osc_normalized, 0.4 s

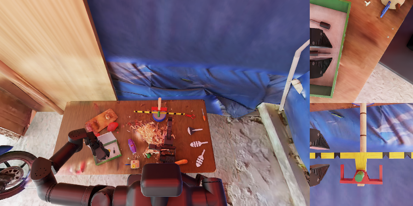R 447 -87 238, 99 -12 1, -1 0 100, 32. L 242 385 35, -21 -14 -97, -55 84 -1, 20. Camera 64 8 1268, 45 1 -90, -1 -100 -1

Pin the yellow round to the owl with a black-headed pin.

[0.000, 0.000, 0.000, 0.000, 0.000, 0.000, 0.40, -0.021, -0.009, -0.050, 0.000, 0.000, 0.000, 0.63]
